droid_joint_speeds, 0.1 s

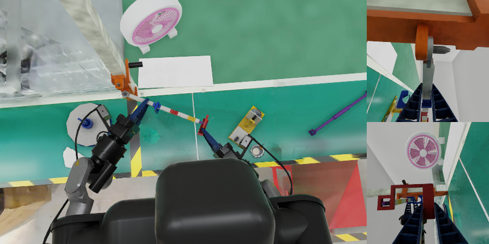R joints 27 -17 19 -91 26 -42 25, 265 -77 108, 83 56 -2, -3 1 -100, 19. L joints 14 27 -17 -102 -36 -29 -57, 365 102 182, 77 -63 -1, 6 6 100, 14. Camera 129 3 1147, 17 -1 -99, -8 -100 0

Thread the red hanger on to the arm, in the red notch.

[-0.02, 0.03, 0.02, 0.01, 0.01, 0.03, -0.02, 1.00, 0.00, 0.00, 0.00, 0.00, 0.00, 0.00, 0.00, 1.00]
